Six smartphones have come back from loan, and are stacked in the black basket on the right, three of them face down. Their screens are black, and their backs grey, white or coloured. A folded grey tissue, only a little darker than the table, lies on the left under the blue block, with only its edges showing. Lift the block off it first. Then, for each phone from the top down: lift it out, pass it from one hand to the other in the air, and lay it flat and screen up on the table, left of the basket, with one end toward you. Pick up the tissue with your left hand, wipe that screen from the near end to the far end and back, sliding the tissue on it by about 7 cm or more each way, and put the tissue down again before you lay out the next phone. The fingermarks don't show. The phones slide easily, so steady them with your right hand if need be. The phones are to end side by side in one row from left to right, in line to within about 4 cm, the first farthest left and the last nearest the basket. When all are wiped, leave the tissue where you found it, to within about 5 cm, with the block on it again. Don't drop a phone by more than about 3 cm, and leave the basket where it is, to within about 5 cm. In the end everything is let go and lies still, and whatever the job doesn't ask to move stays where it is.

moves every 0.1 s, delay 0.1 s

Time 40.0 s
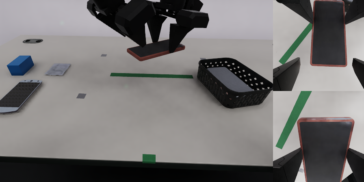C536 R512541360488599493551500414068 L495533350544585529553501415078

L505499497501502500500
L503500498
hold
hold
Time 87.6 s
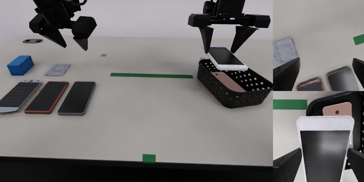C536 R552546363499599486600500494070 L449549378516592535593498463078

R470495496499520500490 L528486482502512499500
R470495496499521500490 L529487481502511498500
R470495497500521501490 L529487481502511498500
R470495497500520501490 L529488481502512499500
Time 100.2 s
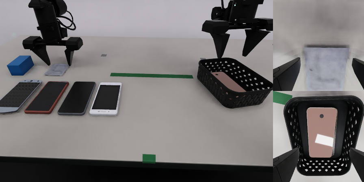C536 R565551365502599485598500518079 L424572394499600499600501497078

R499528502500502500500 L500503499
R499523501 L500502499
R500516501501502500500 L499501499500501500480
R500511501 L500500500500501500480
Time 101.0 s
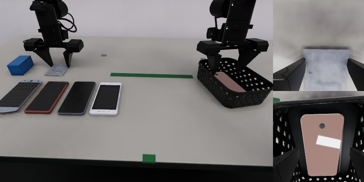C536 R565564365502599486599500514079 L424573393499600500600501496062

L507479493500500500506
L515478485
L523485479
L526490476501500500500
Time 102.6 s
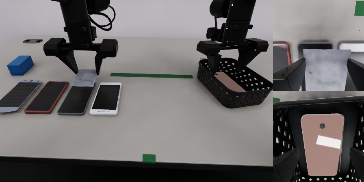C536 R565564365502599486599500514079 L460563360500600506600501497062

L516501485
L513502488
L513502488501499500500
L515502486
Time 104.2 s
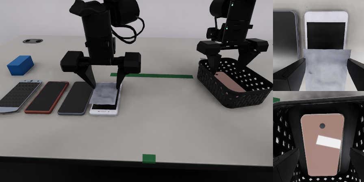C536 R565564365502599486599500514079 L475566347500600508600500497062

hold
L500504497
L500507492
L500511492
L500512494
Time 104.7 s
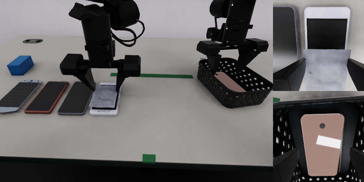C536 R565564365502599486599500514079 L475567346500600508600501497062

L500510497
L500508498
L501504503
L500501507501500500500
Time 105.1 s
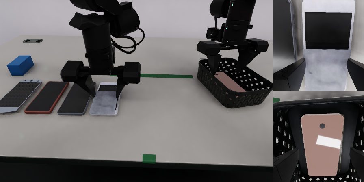C536 R565564365502599486599500514079 L475571345500600508600501498062

L501499515503500500500
L500500521505500500500
L501499528506500500500
L501499531506500500500
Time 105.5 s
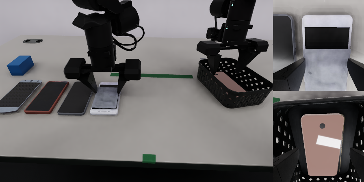C536 R565564365502599486599500514079 L475571351500599513600501498063

L502499532506500500500
L501499532506500500500
L501499529506500500500
L500499526505500500500
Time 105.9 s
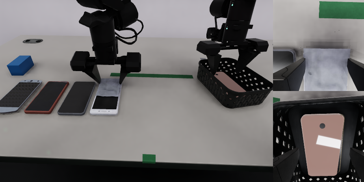C536 R565564365502599486599500514079 L475571364500598521600501498063

L501500518503500500500
L501500512502500500500
L501500501502500500500
L500501493502500500500
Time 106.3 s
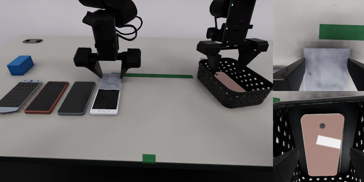C536 R565564365502599486599500514079 L475571370500597525600501498063

L500500482504500500500
L499501474505500500500
L500500469506500500500
L500500467506500500500
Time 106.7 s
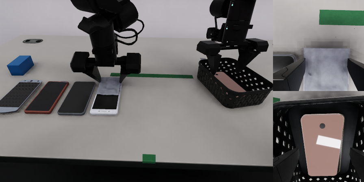C536 R565564365502599486599500514079 L475571362500595530600501498063

L499500467506500500500
L499500467506500499500
L499501472505500500500
L500501477504500500500
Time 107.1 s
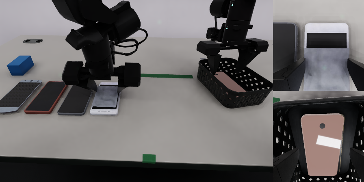C536 R565564365502599486599500514079 L475571349500592538600501498063

L500500485
L500500490502500500500
L498491496
L497481501
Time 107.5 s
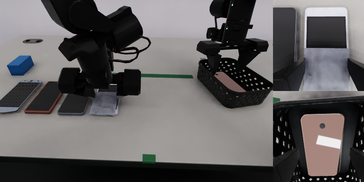C536 R565564365502599486599500514079 L475570344500591541600501498063

L495480505
L493484506
L495492503
L499496502
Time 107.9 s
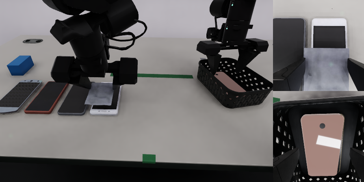C536 R565564365502599486599500514079 L473564346500591542600501498063

hold
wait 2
L494500506
L488500513
L480500520499500500500
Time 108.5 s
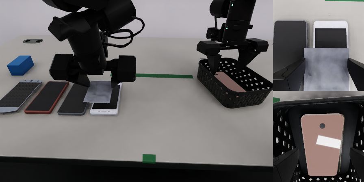C536 R565564365502599486599500514079 L471563347500591542600501498063

L477500523
L474500525498501500500
L475500525
L475500526498500500500
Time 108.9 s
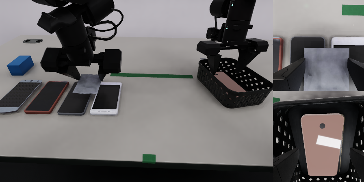C536 R565564365502599486599500514079 L462563356500592540600501498063

L475500526
L475500525
L474501525498500500500
L474500526
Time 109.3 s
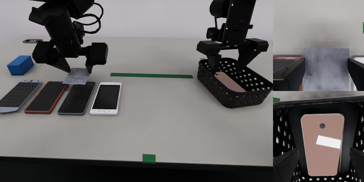C536 R565564365502599486599500514079 L451563367500592538600501498063

L475500526
L475501525499501500500
L475501525498501500500
L475501526
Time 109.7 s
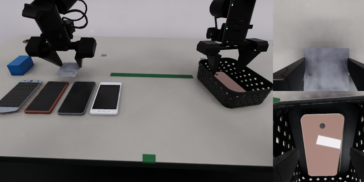C536 R565564365502599486599500514079 L441564377501593536600500498063

L475502526498500501500
L475504526
L475506525
R499505501 L477510522499500500500
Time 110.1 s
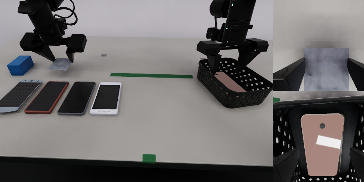C536 R565564365502599486599500514079 L431565387500594534600501498063

R499511500499499501500 L481513519
R499513500 L488515512
R499513500 L495516507
R499510501500499500500 L499514502
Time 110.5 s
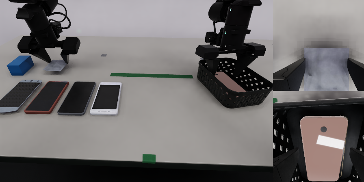C536 R565568365501599485599501515079 L424570394500594533600501498063

R499508500 L500509501
R500503500 L500504500499500500517
L500502499499500500517
R500501500500500500476 L500500500500500500513
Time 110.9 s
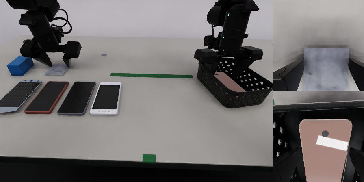C536 R564570366501599485599501516079 L424573394500595533600501498072

R500501500500500500476
R500500500500500500484 L501493500
R500500499500500500490 L501486499
R500492499500500500490 L509478495497499495500
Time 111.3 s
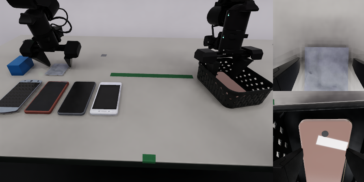C536 R564570366501599485599501516066 L424572394500595532600501498079

R500485500500500500490 L516474490494498490500
R500474500 L522475486492496487500
R501466500 L525477485492496486500
R499463500 L525479484491496485500
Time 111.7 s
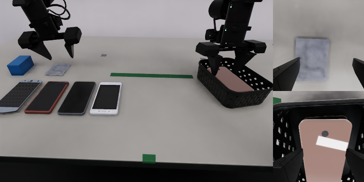C536 R564563366501599485599501516066 L430563390511596525599488502079

R499464499 L526479484491496485500
R491469498499506506490 L526479484491496485500
R484473497497510512490 L527479483491496484500
R479479497496513516490 L527480483490496484500
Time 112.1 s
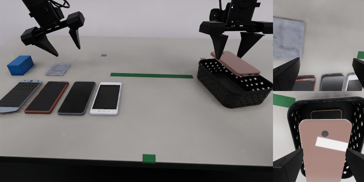C536 R562550365496599484599506512066 L441554384530594514594469511079

R479483497496513516490 L526480484490495484500
R478486496496513516490 L526480484491495485500
R478487497496512515490 L527480484491495485500
R478488497496512515490 L527480483490496484500
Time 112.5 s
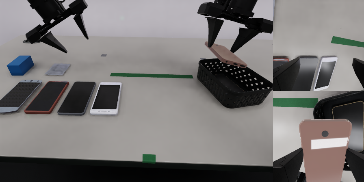C536 R553543364472594482596527493066 L451546377549587505585451522079

R479489497496512515490 L527480483490496484500
R479489496495513516490 L527480483490496484500
R479490497496513516490 L526480483490495485500
R479490497496513516490 L526480483491496485500
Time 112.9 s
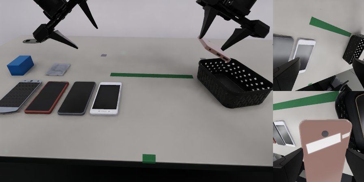C536 R545539363450585483586545474066 L462538371567575498571438534079

R479490498496512516490 L526480484491496484500
R478489498496512516490 L527480483490496484500
R479489498496513516490 L526480483490496484500
R479490497495513515490 L526480484490495485500
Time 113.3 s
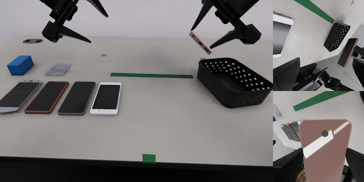C536 R536535362431572490568560458066 L473530364581558494554430547079

R479490497496512516490 L526479484491495485500
R478489497496512516490 L526479484491496485500
R479489498496512516490 L526479483490496484500
R479489498496512515490 L526479484490496484500
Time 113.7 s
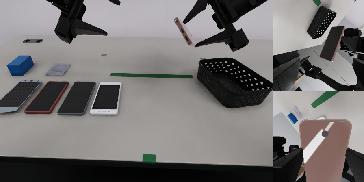C536 R528532361417555500545569444066 L484522358592539494534428560079

R480489498496512515490 L525481484490496485500
R488493499497508510490 L516488490494498490500
R487493498497508510490 L512490492495498492500
R485492498497509512490 L513489492496497492500
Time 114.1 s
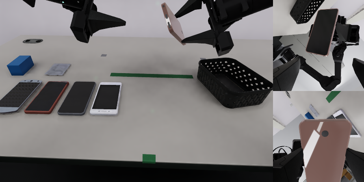C536 R521529361409541511524572435066 L492515353598521496518430569079

R487493498497507510490 L511491492496498494500
R490491500499506509490 L504496497498499497500
R489493499498507508490
R488492499498507509490
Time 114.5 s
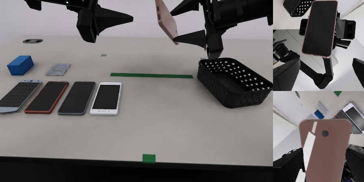C536 R517526360406529520507571430066 L495513351599514497512432572079

R492495499499505506490
R494496500499504505490
R495497500499504504490
R495497500499504505490
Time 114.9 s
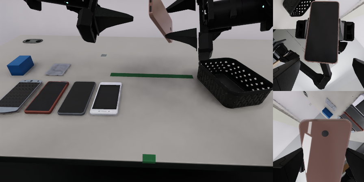C536 R513524360406522526496570429066 L495513351599514497511432572079

R494497500499503505490
R494497500499503504490
R495496499499503504490
R498498500
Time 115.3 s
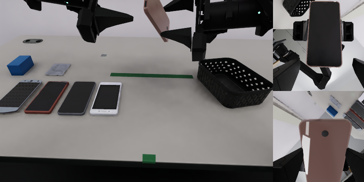C536 R511523360406517530489569428066 L495513351599514497511432572079

hold
hold
hold
hold
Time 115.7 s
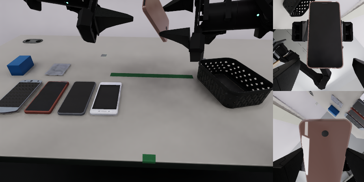C536 R511523360406515531487568428066 L495513351599514497511432572079

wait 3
L507500500
L512501500500500501500
L511500500
L508501500
L508501500
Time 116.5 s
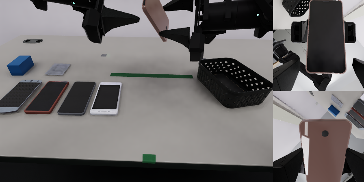C536 R511523360406515532487568428066 L499513351599515497512432572079

L508501500
L507500500
L506500500
L504499500
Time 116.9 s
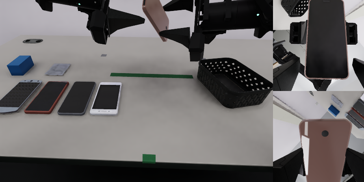C536 R511523360406515532487568428066 L502514351599515497512432572079

L504500500
L506500500
L504500500
L502500500501500500476
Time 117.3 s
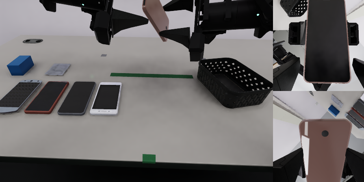C536 R511523360406515532487568428066 L503514351599515497512432572079

L500500500501500500476
L500499500501500500484
L500500500500500500489
L500500500500500500489
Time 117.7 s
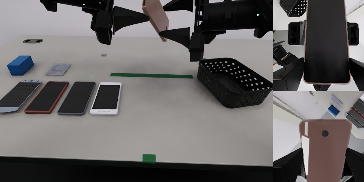C536 R511523360406515531487568428066 L504514351599515497512432572066

L501500500500500500489
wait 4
R500500500500500500515
R500500499500500500515
R500499500500500500511
hold
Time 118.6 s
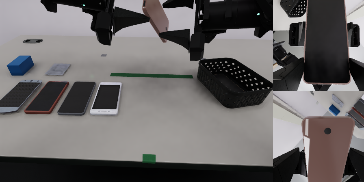C536 R511523360406515532487569429078 L504514351599515497512432572066

R507501498
R515500496
R525502496501497496500 L494502500502501503490
R531504496502494492500 L488505499504501505490
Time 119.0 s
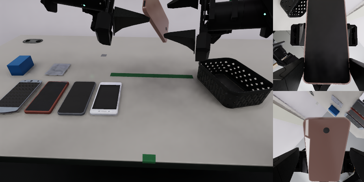C536 R515522359406515531487569428079 L504514351599516497513432572066

R530506497503490488500 L488511498508502510490
R526507500504488485500 L491517495510502514490
R522507501505487484500 L494518494513503516490
R520507501505487485500 L496519494512503516490
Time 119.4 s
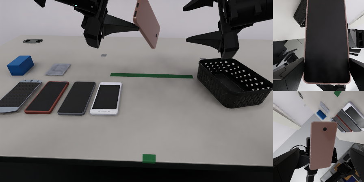C536 R526525359407530519509572431079 L499520349595531497526428564066

R518507502505487485500 L498518495512503516490
R518507503505487485500 L498519495512502516490
R517508502505487485500 L499519495512502516490
R517508503505487485500 L500519495512502517490
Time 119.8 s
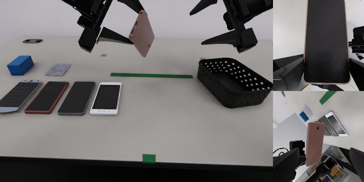C536 R533528359413548504536571440079 L498527347585552500545426550066

R517508503504487484500 L500518495511503517490
R517508503504487484500 L499518495512503516490
R517508503504487485500 L499518495512502516490
R517508503504487485500 L499520495512502516490
